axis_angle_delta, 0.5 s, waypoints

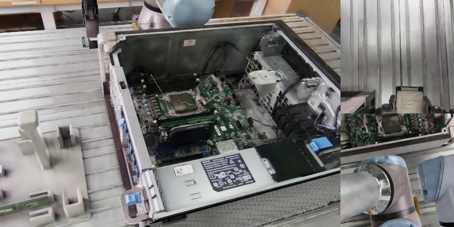R 139 -224 103, 1 -1 -100, -100 4 -1, 46. Camera 764 -267 510, -62 28 -73, 30 95 11

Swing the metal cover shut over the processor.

position: -0.2 2.7 10.9; rotation: -0.85 -0.36 0.38 0.2; gripper: 0.6
